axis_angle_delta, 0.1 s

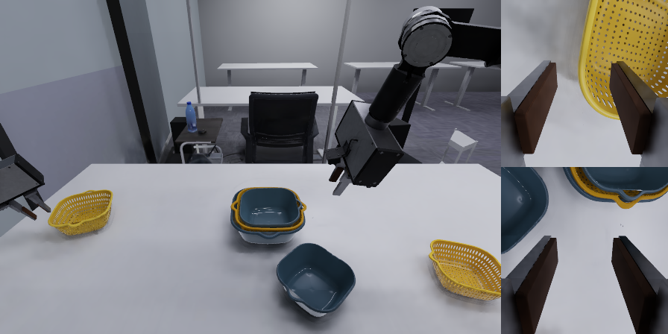R 567 -183 245, 29 16 -94, 96 -1 29, 30. L 642 598 105, 28 -15 -95, 52 -81 28, 30. Base. Camera 129 -1 537, 87 1 -49, 1 -100 -1

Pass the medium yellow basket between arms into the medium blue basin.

right position: 0.0 0.0 0.0
left position: 0.0 -0.4 -1.0; rotation: 0.40 -0.14 -0.91 0.1; gripper: 3.0
base: 0.0 0.0 0.0
